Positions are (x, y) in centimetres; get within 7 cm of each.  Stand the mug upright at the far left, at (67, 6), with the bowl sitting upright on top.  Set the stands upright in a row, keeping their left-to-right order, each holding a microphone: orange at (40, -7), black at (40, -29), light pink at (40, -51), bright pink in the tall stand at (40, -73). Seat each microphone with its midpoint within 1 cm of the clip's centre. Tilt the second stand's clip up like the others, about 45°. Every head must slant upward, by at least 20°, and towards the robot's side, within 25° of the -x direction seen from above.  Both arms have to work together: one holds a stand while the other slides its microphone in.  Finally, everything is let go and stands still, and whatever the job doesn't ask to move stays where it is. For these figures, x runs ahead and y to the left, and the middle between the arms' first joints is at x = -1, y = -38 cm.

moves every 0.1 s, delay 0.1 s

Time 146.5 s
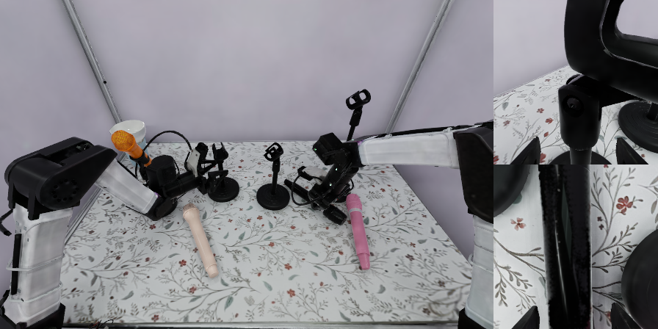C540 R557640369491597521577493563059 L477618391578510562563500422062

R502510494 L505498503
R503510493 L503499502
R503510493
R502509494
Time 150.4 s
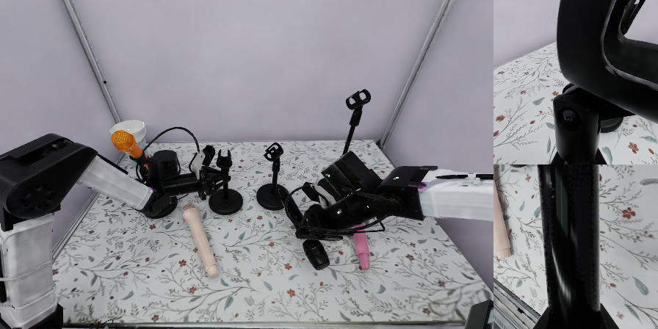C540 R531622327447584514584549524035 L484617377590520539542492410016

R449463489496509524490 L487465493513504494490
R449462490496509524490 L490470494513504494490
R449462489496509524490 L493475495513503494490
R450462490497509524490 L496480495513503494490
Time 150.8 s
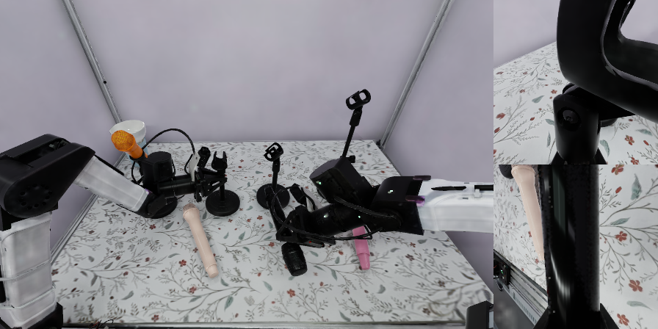C540 R517617322435574515576563517035 L481617376591518538540492409016

R451463492496510524490 L498484495512504495490
R452465494496510523490 L499489496511504495490
R455468496496510522490 L498492496509504496490
R454468495496510522490 L498494496508503497490
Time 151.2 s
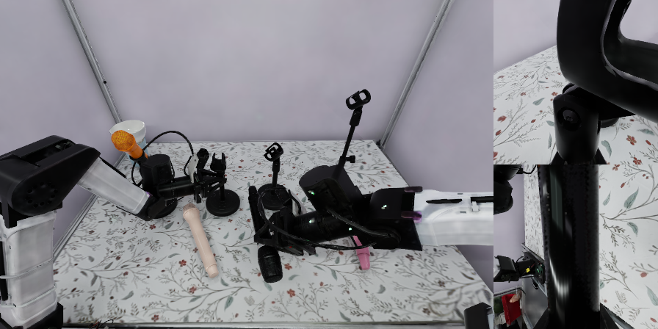C540 R504611316424563515564576511035 L481618376591515538539495408016

R452464494496510523490 L497497496506502498490
R457464496497509522490 L497498496505502498490
R456461496497509522490 L497500496503502499490
R455456496498509523490 L496502495502502499490
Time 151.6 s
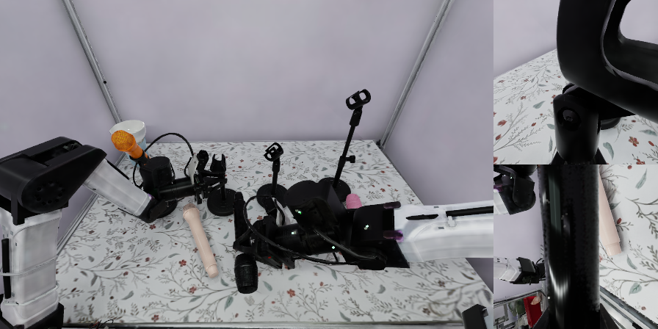C540 R493610311418554516555583503035 L481618376592512538538498408016

R454454495498508523490 L496502495
R455454494498506523490 L496502495
R463458503499506520490 L496502495
R469462510499506518490 L496502495
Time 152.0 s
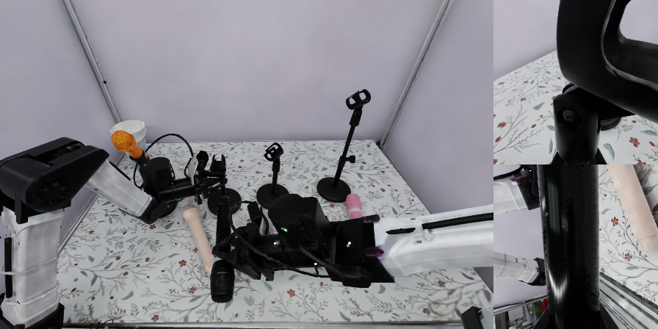C540 R483607307413546518546589499035 L481618376592511538538498408016

R477465519500505515490 L496502495
R482466522501503513490 L496502495
R486466520501502512490 L496502496
R489467520501501511490 L497502496
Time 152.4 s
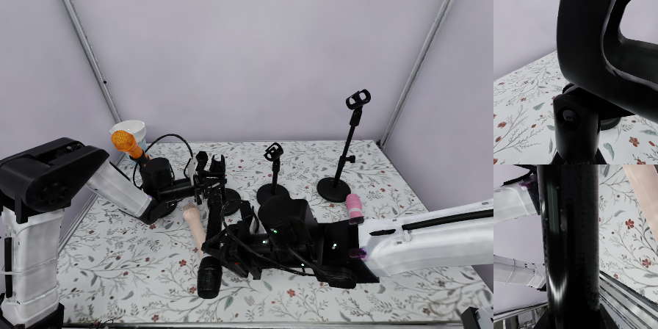C540 R478606309411542520542591496035 L481618376592511538538499408016

R490469519501501511490 L498502497
R490470516501500510490 L499502498
R489471513501500510490 L499502499
R489471512502500510490
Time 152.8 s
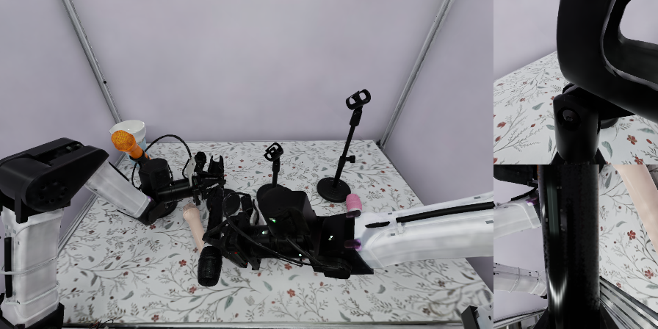C540 R478605313411541522541591495035 L480618375592510537537499407016

R489471512502500510490
R490471512502500509490
R490470513502500509490
R491469513502500509490
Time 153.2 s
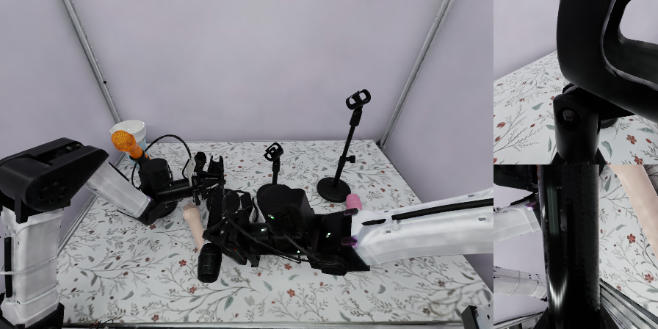C540 R478606315411540522540591495035 L480618375593510537537499407016

R491471511502499509490
R492474509502499508490
R491475507502499508490
R491474506502499508490
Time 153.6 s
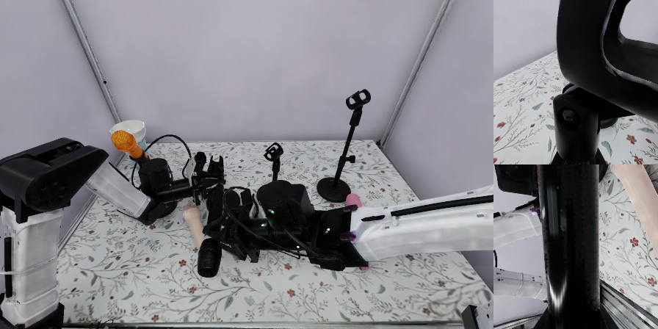C540 R478605317411540522539592494035 L480618375593510537537499407016

R491473506502499508490
R491473506502500508490
R492475505502500508490
R495483503502500506490
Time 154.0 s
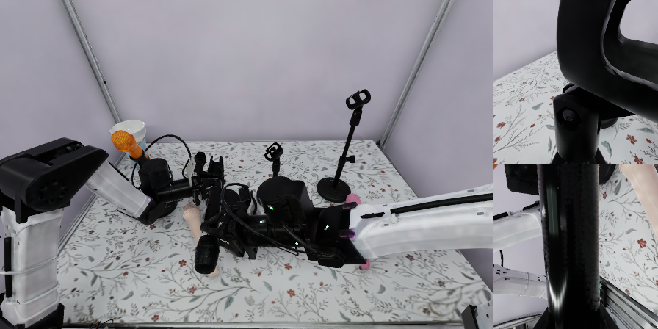C540 R476601317410537522536593495035 L480618375593510536537499407016

R498492501501500503490
R500497501
hold
hold
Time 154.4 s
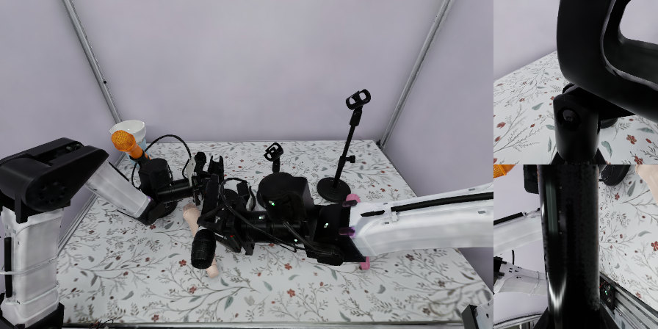C540 R475599318408533523533594497035 L480618375593510536537499407016

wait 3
R501500501
R502500503501500499490
R502500505
R502500506
R501500506
R500502505
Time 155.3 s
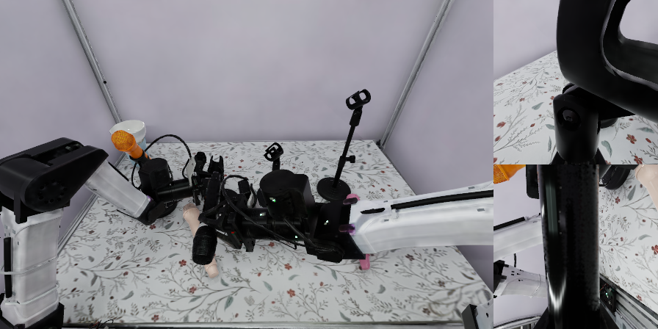C540 R475598320408532524532595496035 L480618375593510536537499407016

R500503505
R500505505
R500507506501498497490
R500508506501498497490
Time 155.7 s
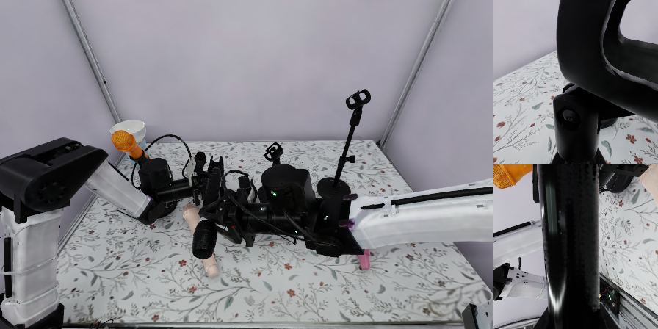C540 R475596322408531524531595496035 L480618375593510536537499407016

R500509506501498497490
R500509506501498497490
R500509508501499497490
R500508509501499497490
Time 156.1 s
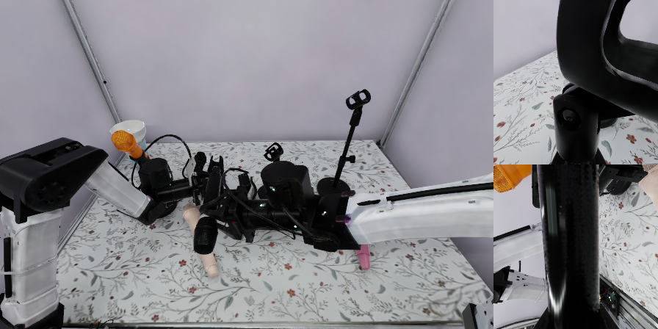C540 R475597324408531523531595496035 L480618375593510536537499407016

R500507510502499497490
R501507510502499497490
R501507510502499497490
R501507510502500496490
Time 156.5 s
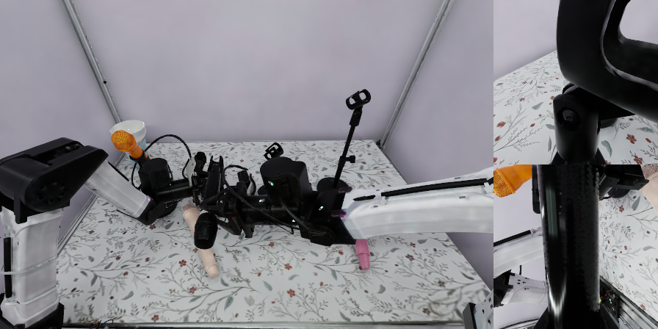C540 R475597327407531522531595496035 L480618375593510536537499407016

R501507510502500496490
R501507510502500496490
R502508510502500497490
R502508510502500497490
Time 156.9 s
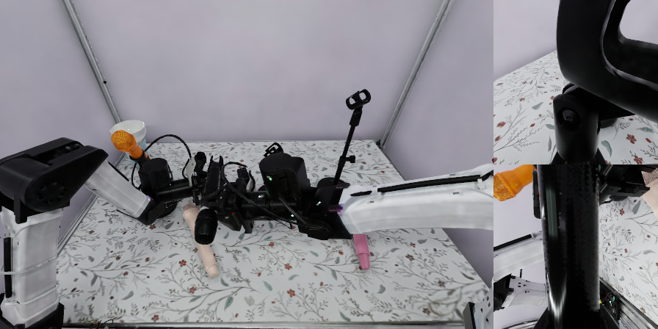C540 R475597329407531522531595496035 L480618375593510536537499407016

R502508511502500497490
R501506511502500497490
R501505511502501497490
R502506512502501497490
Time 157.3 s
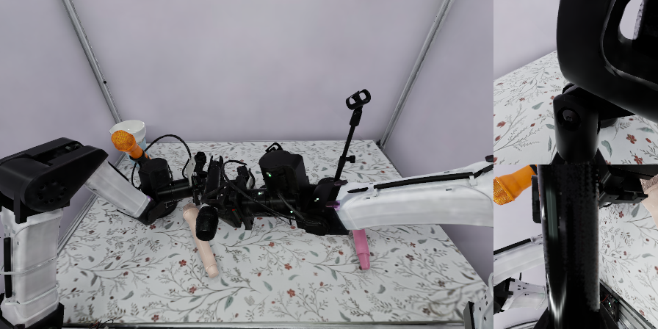C540 R475597331407531520531595496035 L480618375592511537537499407016

R502506514506501498490
R502507517510502498490
R502509519513502498490
R502510520513503499490 L502500499
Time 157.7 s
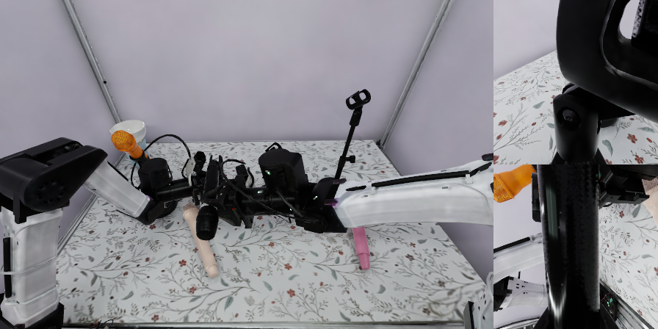C540 R474598332407531519531595499035 L480618375592511537538498407016

R502509521513504499490 L503500498
R504510520512504499490 L503500498
R505510520511505499490 L504500497
R505509519510505500490 L505500496
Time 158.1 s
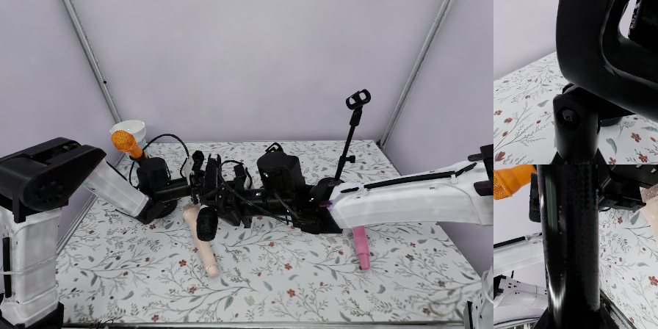C540 R474600333407530520532594506035 L478618377592511539539498408016

R506509518508505499490 L506500495
R507510517507505499490 L506500495
R507509516506505499490 L506500495
R507509515506506499490 L506500495
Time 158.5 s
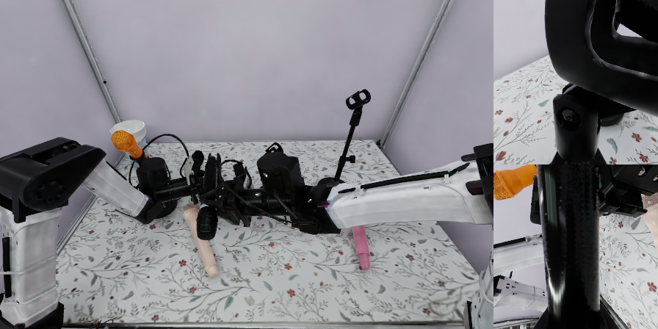C540 R473600334407529521532595509035 L478618377592511539539498408016

R507509514505505499490 L506500496
R507509514505505498490 L506500496
R507509514505506498490 L506500496
R507508514504505498490 L505500496
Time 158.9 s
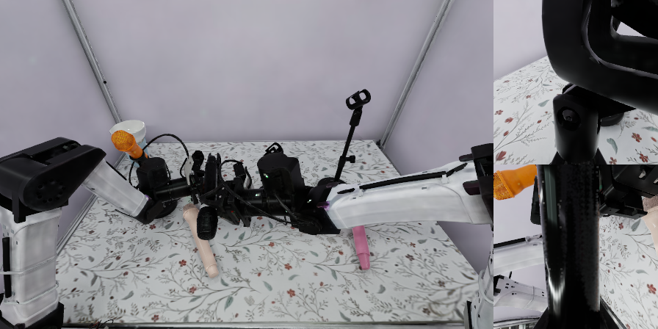C540 R473601335407529521531594510035 L478618377592511539539498408016

R506507513503506499490 L505500496
R506505512501506499490 L505500496
R506504511500506499490 L505500496
R506503511499506498490 L505500496
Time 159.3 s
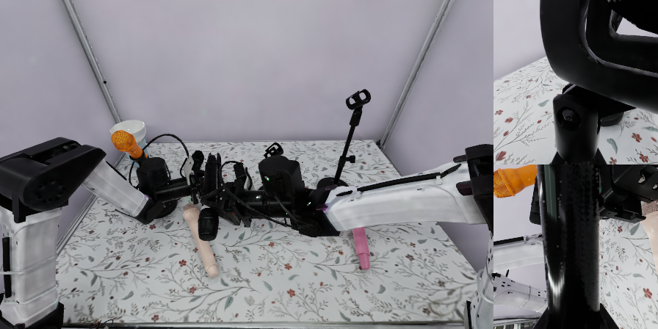C540 R474602335406528522531594514035 L478618377591511539539498408016

R505503510499505498490 L505500496
R505503510499505499490 L505500496
R504503508498504499490 L505500496
R500502498 L504501496
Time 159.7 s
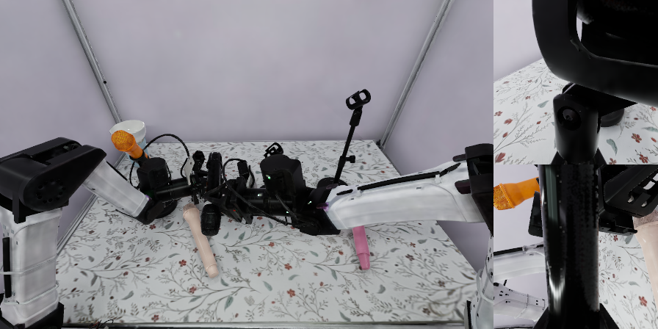C540 R475602340408527528532594514035 L479618376592511538539500408016

R496504489497497499490
R495504486497496499490 L498502501
R495504486497495499490 L498502501
R496504487497496499490 L498501500
R496504487497496499490 L498501500
R496504488497496499490 L498501500
R497504490497496499490 L499501500
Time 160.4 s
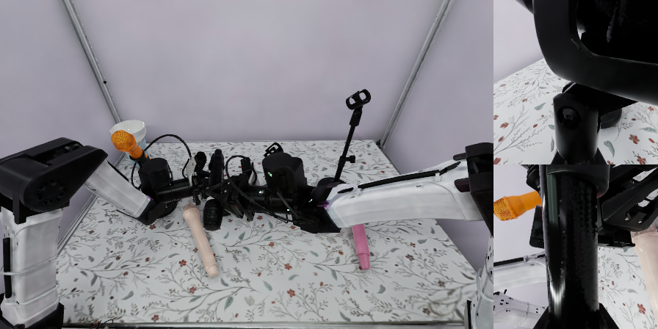C540 R476601341409527531532594513035 L480618375592510538538501407016

R498504491498496499490
R498504491498496498490
R498503492498496498490
R499503493499497498490
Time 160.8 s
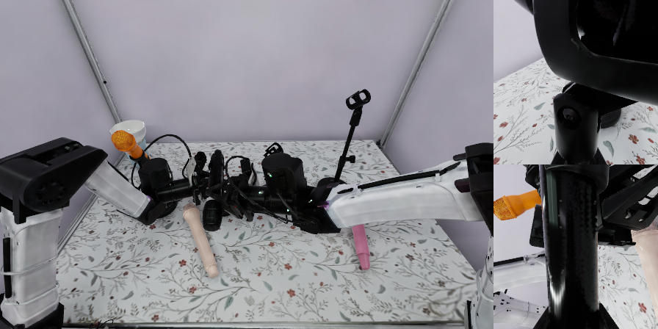C540 R476602341409527530532594512035 L480618375592511537537500407016

R499503495499498499490
R499503495
R500503495
R500503496
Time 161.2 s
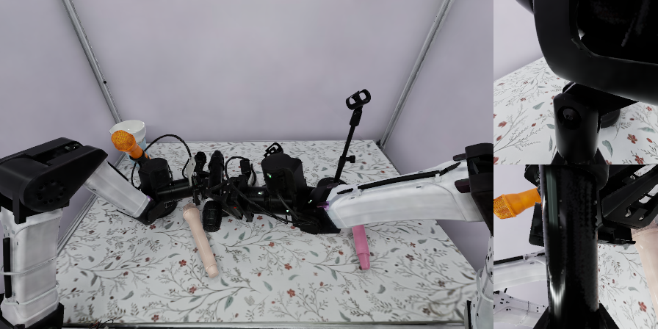C540 R476602341409527530532594512035 L480618375592511537537499407016

R500502496
R500502497
R500503497
R500503498
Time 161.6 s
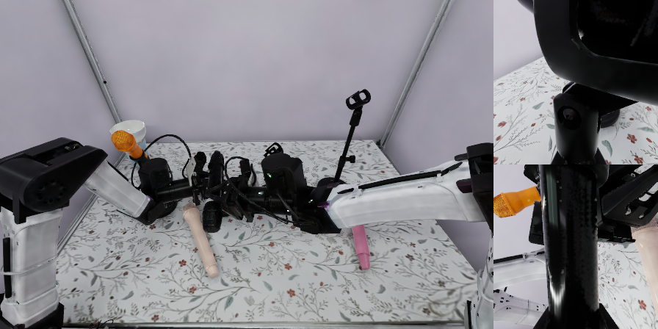C540 R476602340409528529533594512035 L480618375592511537537499407016

R500503498
R500503497494499498490
R501503497489499497490
R502498497481499496490
R501493499475499496490
R502486503470499497490
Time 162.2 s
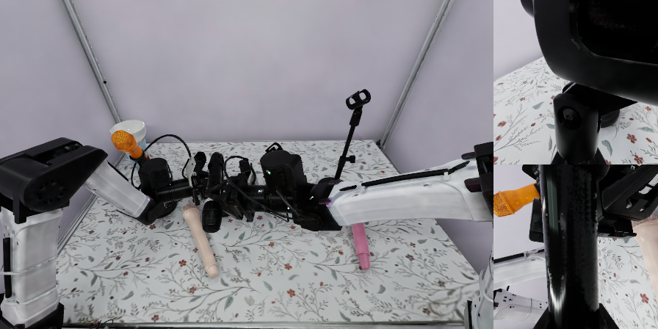C540 R476600339409531527534594506035 L480618375592511537537499407016

R503484507467499497490
R503482510467500497490
R503481512468500498490
R502482516470500499490
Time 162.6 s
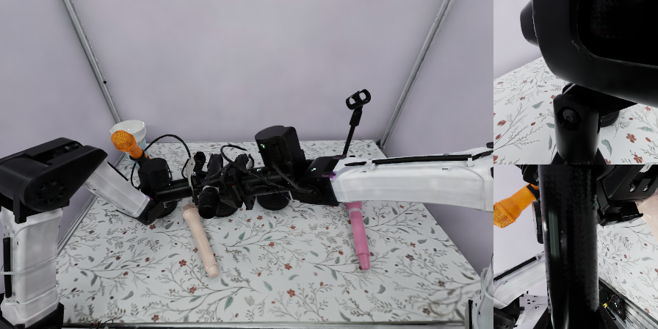C540 R475592340409539515536591479035 L480618375593511536537498407016

R502483520471501499490
R501486523472501500490
R501489525474501500490
R501492527476501500490
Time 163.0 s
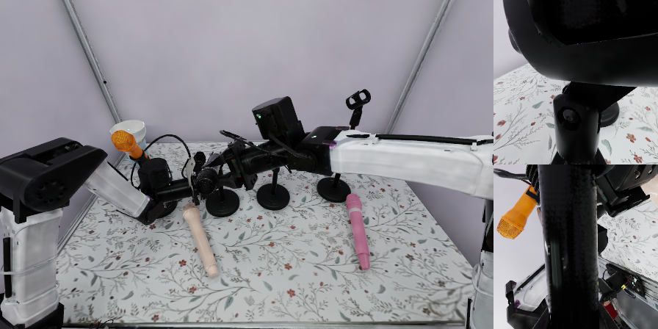C540 R475584344409542505536583458035 L480618375593511536537498407016

R500495529477501500490
R500500530479502499490
R500503532481502499490
R500508533483502499490
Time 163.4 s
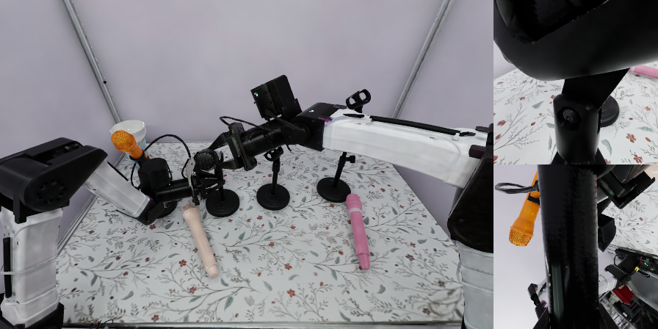C540 R475579348409542497536574444035 L480618375593511536537498407016

R500512535484503499490
R499517538488503500490
R498520541491504500490
R498526543495504500490
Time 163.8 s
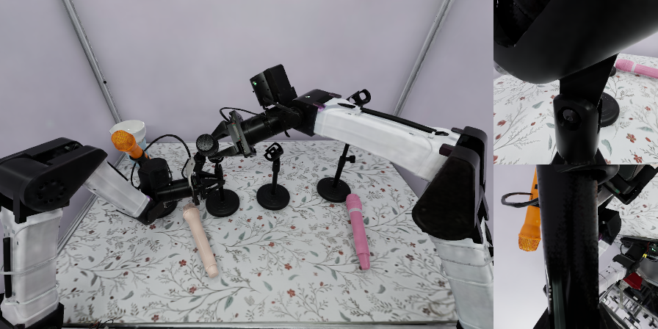C540 R475577354409541490536566434035 L480618375592511536537498407016

R498528540497504499490
R499524532499504499490
R500520526501503500490
R501515522503502500490
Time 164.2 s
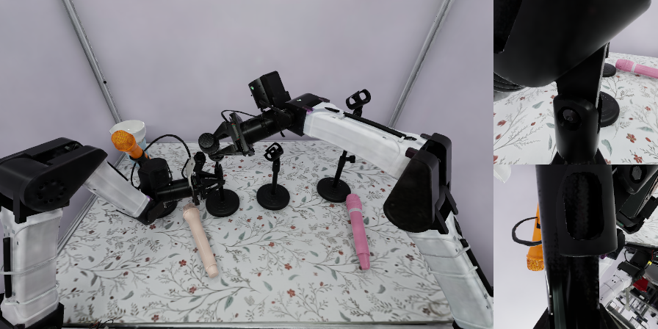C540 R474583363409541491535563431035 L480618375592511536537498407016

R501514522504502501490
R500515521504502501490
R500515520504502501490
R501514520504502501490
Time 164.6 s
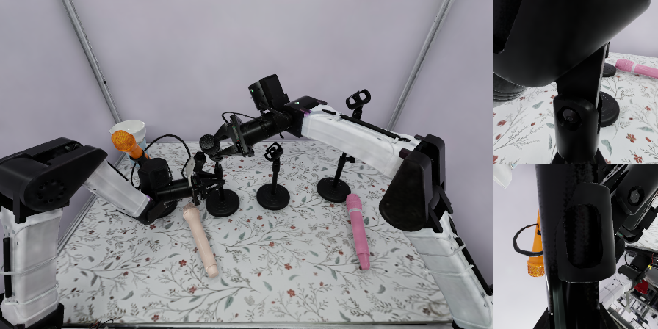C540 R474585364409541492535563431035 L480618375592511536537498407016

R501515521504501501490
R500516521504501500490
R500514519504501500490
R501511516504501501490
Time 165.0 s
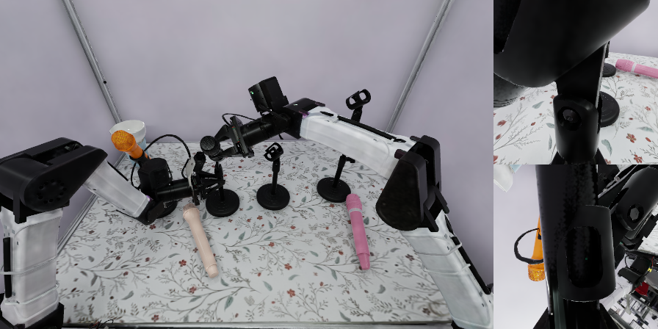C540 R474587367409541492535563431035 L480618375592511536537498407016

R502507514504501501490
R502506513503502501490
R502506513503501501490
R502506513503501501490
R501506511503501501490
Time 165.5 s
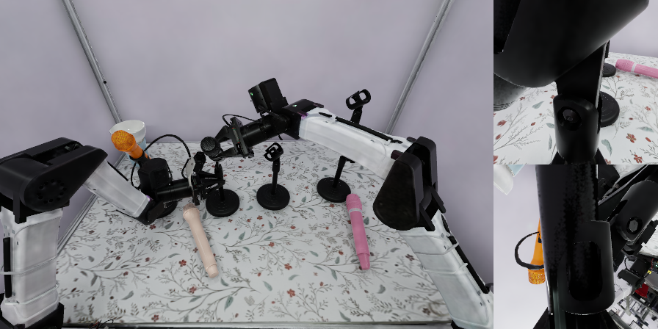C540 R474588367409542492535563431035 L480618375592511536537498407016

R500505509503501501490
R500503507503501501490
R500502506
R500501506
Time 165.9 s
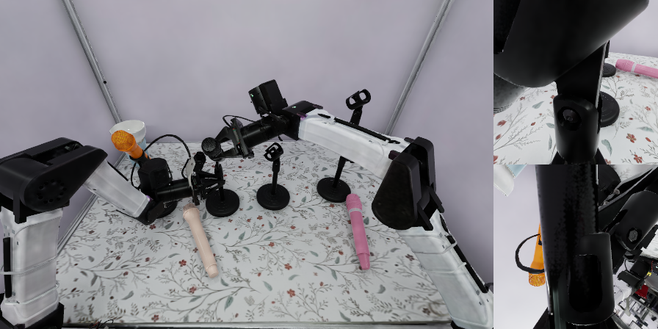C540 R474589368409541492535564431035 L480618375592511536537498407016

R500501505
R500501505
R500501505
R500500504
